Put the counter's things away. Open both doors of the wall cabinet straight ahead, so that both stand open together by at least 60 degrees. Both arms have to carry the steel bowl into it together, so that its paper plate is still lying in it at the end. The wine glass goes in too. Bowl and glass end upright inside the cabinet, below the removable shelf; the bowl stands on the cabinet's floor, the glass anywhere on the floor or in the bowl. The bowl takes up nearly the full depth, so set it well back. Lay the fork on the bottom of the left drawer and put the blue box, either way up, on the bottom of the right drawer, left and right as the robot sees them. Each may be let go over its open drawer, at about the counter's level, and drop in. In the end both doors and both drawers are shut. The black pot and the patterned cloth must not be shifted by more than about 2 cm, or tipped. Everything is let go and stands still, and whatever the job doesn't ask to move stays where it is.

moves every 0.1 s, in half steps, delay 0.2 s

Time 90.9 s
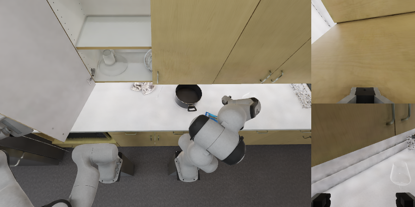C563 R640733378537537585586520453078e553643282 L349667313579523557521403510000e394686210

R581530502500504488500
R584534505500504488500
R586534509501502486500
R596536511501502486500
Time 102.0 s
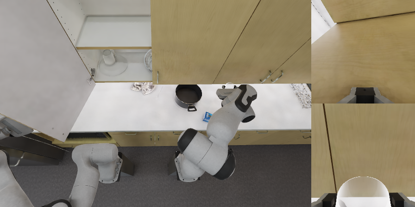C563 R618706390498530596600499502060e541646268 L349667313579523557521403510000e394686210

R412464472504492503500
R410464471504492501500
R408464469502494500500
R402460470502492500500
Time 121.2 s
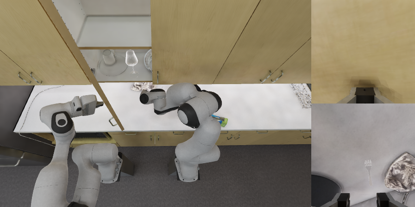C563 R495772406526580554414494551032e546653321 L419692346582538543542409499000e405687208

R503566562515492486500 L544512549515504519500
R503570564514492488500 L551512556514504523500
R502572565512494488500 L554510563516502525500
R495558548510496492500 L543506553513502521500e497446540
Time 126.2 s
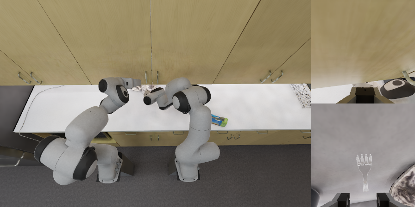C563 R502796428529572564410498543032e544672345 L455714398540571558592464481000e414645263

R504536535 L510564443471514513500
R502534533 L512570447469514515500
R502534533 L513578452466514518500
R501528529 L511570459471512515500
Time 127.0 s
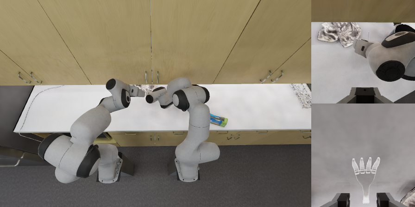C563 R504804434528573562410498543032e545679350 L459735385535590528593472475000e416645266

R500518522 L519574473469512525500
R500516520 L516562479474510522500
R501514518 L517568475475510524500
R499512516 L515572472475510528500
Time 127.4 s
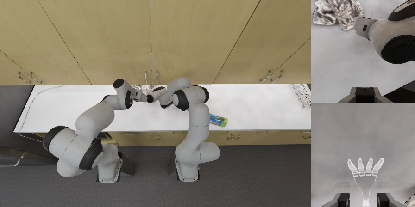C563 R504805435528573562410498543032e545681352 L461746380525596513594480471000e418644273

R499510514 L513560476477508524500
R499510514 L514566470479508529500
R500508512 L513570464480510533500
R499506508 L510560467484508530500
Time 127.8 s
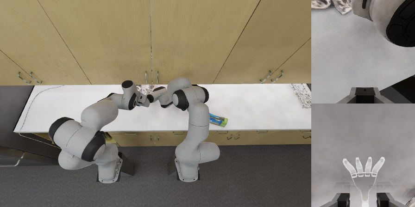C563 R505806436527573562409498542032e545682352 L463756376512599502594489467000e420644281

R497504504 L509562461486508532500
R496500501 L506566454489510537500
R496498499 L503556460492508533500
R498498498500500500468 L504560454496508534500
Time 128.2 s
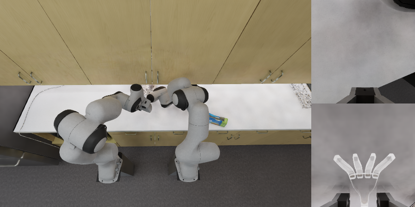C563 R505807438527573562409499541032e545683353 L464766370496600495592501461000e420645289

R500498498500502500468 L501562447499508536500
R502498498500502500483 L498554453500506533500
R502498498500502500490 L496558442504508535500
R502498498500502500490 L493560436507510538500
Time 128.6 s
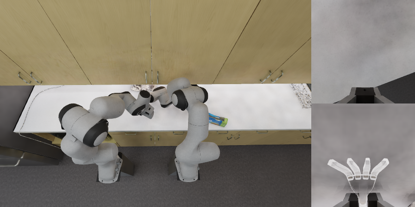C563 R504807438527573563409499541010e544683353 L465774364479598495588517455000e420646296

R502498498500502500490 L492552444508508534500
L491556437512510535500
L487558435516512537500
L488548445515510531500
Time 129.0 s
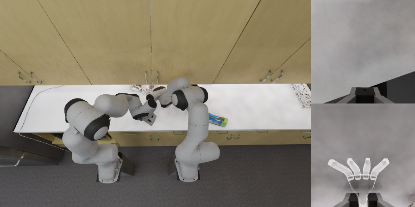C563 R504807438527573563409499541010e544683353 L465781357465594499582530451000e421647303

L486554443519512532500
L482560442522512535500
L480548456519510530500
L478558451523512531540
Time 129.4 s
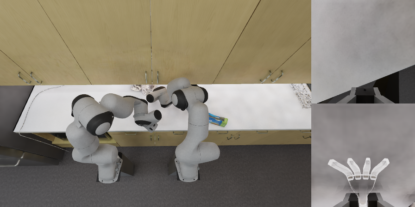C563 R504807438527573563409499541010e544683353 L464790348450586511571547448000e424651310

L476564453526514533540
L477550467524510527532
L480558464526512527510
L479562468531516530500
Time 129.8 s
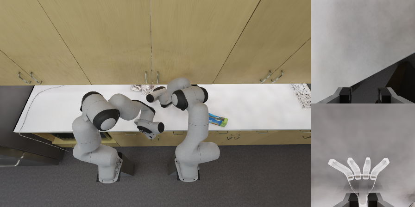C563 R504807438527573562409499541010e544683353 L462797340440577524559562448036e430656317

L477572469537520533500
L476580465541524534500
L476586465543526532500
L475588469545526531500
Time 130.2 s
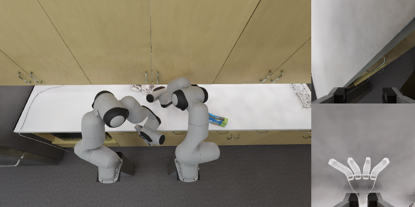C563 R504807438527573562409499541010e544683353 L459805334434564539545576453040e441664323

L474586477546526529500
L475586483546528529500
L473584491546530527500
L472582495548532525500
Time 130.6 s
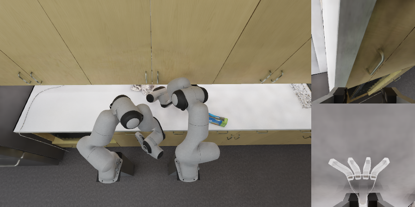C563 R505807438527573562409499541010e544683353 L455816328433545559528589463040e458680326

L471576505547532523500
L471568513545532520500
L476554518538526517500
L481542525532522512500
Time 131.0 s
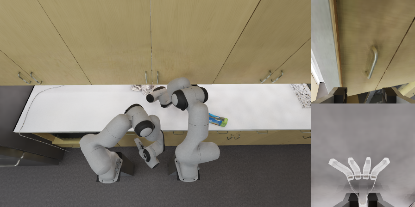C563 R505807438528573562409499541010e544683353 L451827326439525575512597478040e473699322

L487530528527518509500
L490522531523516506500
L493514529521514506500
L495510526520512504500
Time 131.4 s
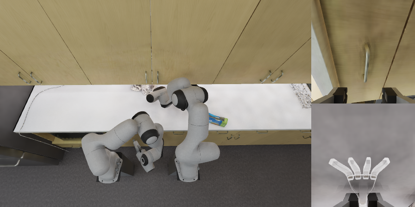C563 R505807438528573562409499541010e544683353 L447834326445512582504599488040e480712317

L497506526518512503500
L497506526516512503500
L497504526516512503500
L500502524514512502500
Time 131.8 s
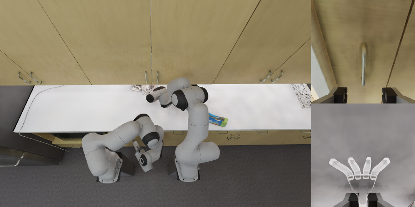C563 R505807438528573562409499541010e544683353 L445837329448506585501600494040e482719315

L502498521514510501500
L505496517512508500500
L506492513510508500500
L506492513510508500500
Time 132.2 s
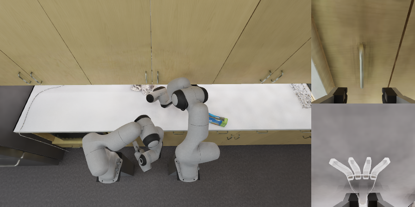C563 R505807438528573562409499541010e544683353 L444838330450503586499600496040e482721314

L506490513508506499500
L504492511508506499500
L503496507504504499500
L501498504
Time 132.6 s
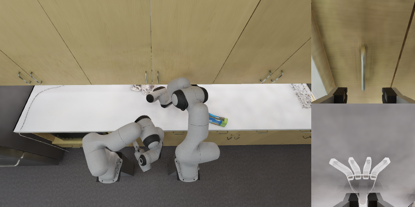C563 R505807438528573562409499541010e544683353 L444838331451501587499600499040e483722314

hold
hold
hold
L497500506
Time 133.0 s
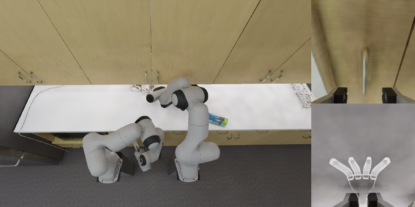C563 R505807438528573562409499541010e544683353 L445837332453500588500600501040e483722313

L496500511
L491500525
L488502534
L482502543
L479502549
L477504547496494499500
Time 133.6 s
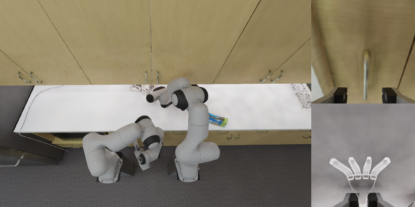C563 R505807438528573562409499541010e544683353 L444837335454498589500600502040e483722313

L478504545494494499500
L483502536494494499500
L487502528492496501500
L492500519492496501500
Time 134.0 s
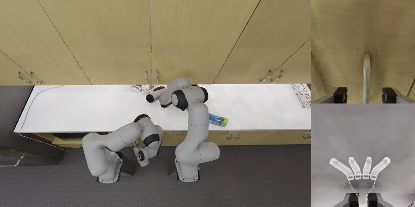C563 R505807438528573562409499541010e544683353 L441837343455496589500600504040e482722315

L494500511492496501500
L497500506492494501500
L498500502492494501500
L498500502492494501488
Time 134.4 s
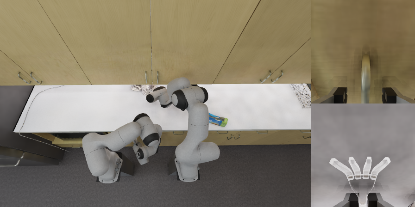C563 R505807438528573562409499541010e544683353 L440838346455496589500600504040e481722317

L498500502492494501488
L498498502492494501500
L500496502492496501505
L500494502494496501500
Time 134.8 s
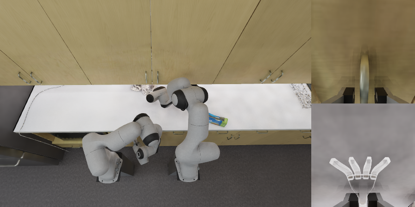C563 R505807438528573562409499541010e544683353 L440838346454497589500600503025e481722317

L500494502
L498494500
L498496498500502500496
hold
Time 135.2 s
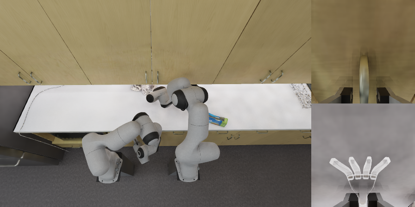C563 R505807438528573562409499541010e544683353 L440838346452499588499600500027e480721318

hold
hold
hold
L502502498
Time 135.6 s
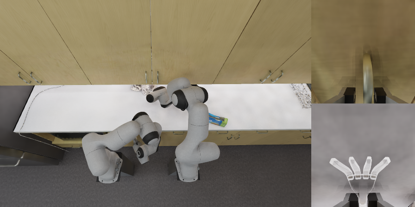C563 R505807438528573562409499541010e544683353 L440837346452500588499600500021e480720318

hold
hold
hold
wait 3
L498502500502500500494
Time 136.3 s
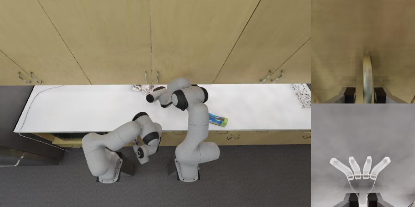C563 R505807438528573562409499541010e544683353 L440837346453500588499600500021e480720318

L498502500500500500494
L498502500500500500495
L498500500502500500505
L500498502
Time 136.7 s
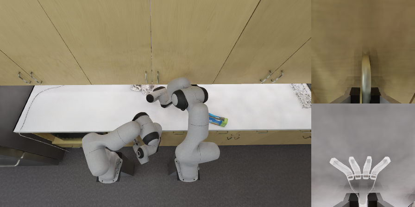C563 R505807438528573562409499541010e544683353 L440838346453500588500600500012e480720318

hold
hold
hold
hold
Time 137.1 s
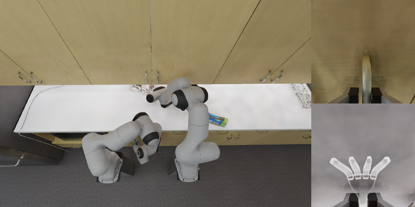C563 R505807438528573562409499541010e544683353 L440837346453500588500600500013e480720318

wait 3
R500492500 L500502500500498500495
R500486500 L500502500500498500495
R497468495 L501502494500498500489
R494452491500504500490 L500496488500498500493
R483444470502512498490 L501496474500500500493
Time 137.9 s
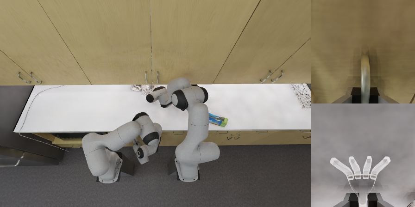C563 R504807438528573563409499541010e544683353 L440838346453500588500600500008e481720318

R473442448503518496490 L502496458500500500493
R460458428503524496490 L501496437
R451474414503530496490 L502496421
R457488421503528496490 L502496421
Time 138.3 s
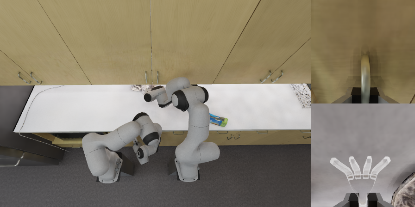C563 R502801436530572563411498545010e544680350 L440838346453500588500600500008e481720318

R457496421502528498490 L503496417500502500493
R457502423500532498490 L503496417
R465502433500528500490 L503496427
R460502432500530500490 L502496423498502502493
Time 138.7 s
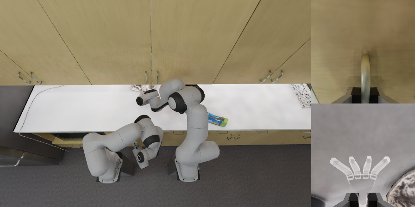C563 R493799424540570559418498558010e537677347 L440838336453499588500600501008e483722313

R456506427500532502490 L502496419
R463508436498530502490 L503496427498502502493
R457510433498530502490 L501496425
R453512433498532502490 L502496423498504502493e509514473
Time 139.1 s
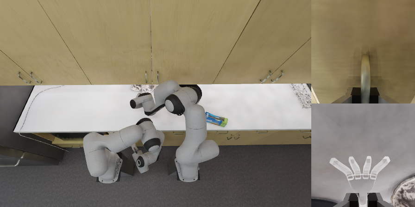C563 R486798413548570553428497569010e532676345 L440838328454499589500600501008e484724309

R459514444498528502490 L502496431e508512479
R452514440498530502490 L502496431
R449514436496532501490 L502496431
R455512445496528501490 L500496441
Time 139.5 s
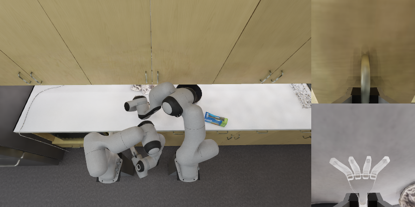C563 R480799403554570546438497578010e527677343 L441838319456500590500600501008e486725306

R452512440496530501490 L502496443
R449510434496532501490 L502496445
R455510443496528501490e463520493 L501496451500500500493
R453508437496528501490 L502496458
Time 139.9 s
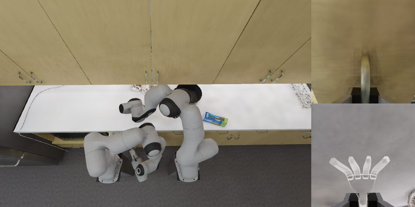C563 R474799393560570538449497586010e523679342 L441838313456500590500600500008e487727303

R451508432494530501490 L501496462
R458508440496528501490 L500496467
R455506435494528501490 L501496474
R452504428494530501490 L500496478
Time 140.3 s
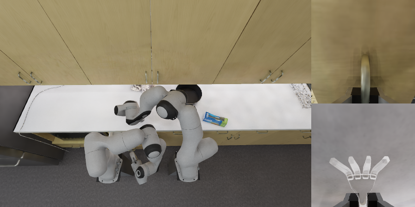C563 R468799383564571529460498592010e518680340 L441838309457500590500600500008e487728301

R457504435492528501490 L500496480
R454502429492528501490 L500496480e503498484
R453502424490528500490 L499496482e505498485
R456502427490526500490 L501496482
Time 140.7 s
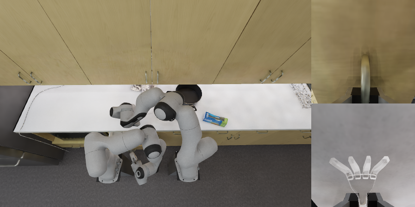C563 R463798372567572520472500596010e514682339 L441838308457500590500600500008e487728300

R455502423488526500490 L500496488
R454500418486528498490 L501496494
R454500418486528498490 L500496502
R453502414484526497490e467526490 L499496508500500500533
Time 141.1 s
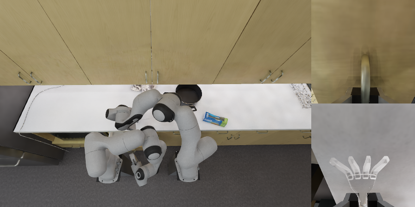C563 R458797360569572510483503598010e511683338 L441838306457499590500600501008e488729299

R453506412482524497490e467528490 L500496510500500500533
R454508408480524496490 L500496510500500500528
R465508437484518497490 L502496513500500500507
R468516443484516499490 L502496513
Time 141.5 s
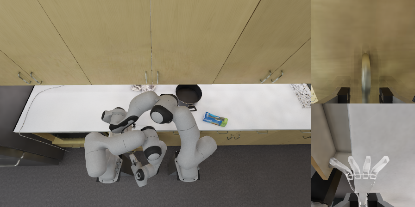C563 R452796347570571497494510599010e508685336 L441838305456499590500600501037e488729298

R470522450484514499490 L501498514
R472524450484514499490 L501498514
R474524455486514498490 L502498513
R474526463488512498490 L502498513
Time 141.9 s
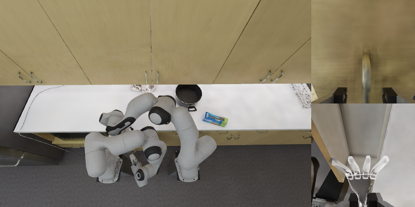C563 R449798338570570489499517599009e505688335 L441837305456499590500600501041e488729298

R477526471490510498490 L502498511
R479526480492508499490 L503498507
R481524482492506501490 L501500504
R482522485494506501490
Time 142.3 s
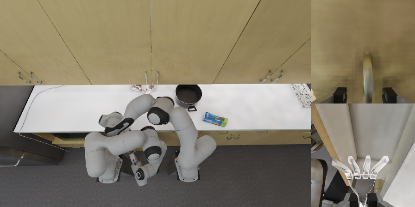C563 R448800333571569484502520598009e504691336 L441837306456498590500600502041e488728298

R482516489494506501490
R483518491496506501490
R483520493496506501490
R485520495496506501490
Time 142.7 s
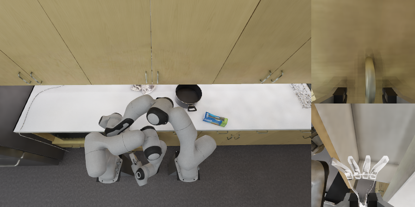C563 R447803331571568482503522597009e503693336 L441837307456498590500600502041e488728298

R484516497498506502490
R484514497498506502490
R484510499
R484508499
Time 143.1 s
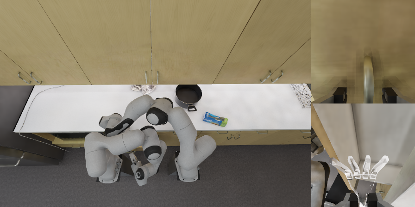C563 R447804330571568481504523597009e502694336 L441837307456499590500600501041e488728299

R484508499
R486508498
R492508499
R496506501
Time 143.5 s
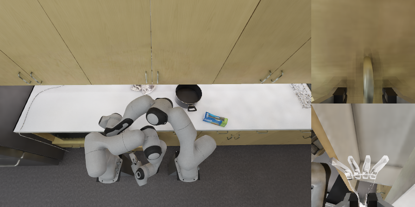C563 R446805330571568480505523597009e502695336 L441837307456499590500600501041e488728299

R500504502
hold
hold
hold
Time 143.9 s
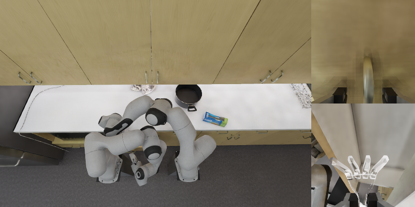C563 R445806330570568479506524597009e501696336 L441837307456499590500600501041e488728299

hold
R500498500500498500532
R500498500500498500532
R500498500500498500529
R502498500500498500507
hold
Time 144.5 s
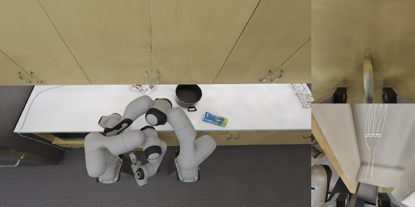C563 R445806330570568479506524597039e501696336 L441837307456499590500600501041e488728299

hold
R502498502
hold
hold
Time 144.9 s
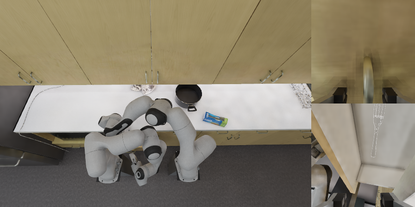C563 R445806330570568479506524597040e501696336 L441837307456499590500600501041e488728299

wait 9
R508496501500502502500
R513494504
R531486510495504503500
R544480514493506507500
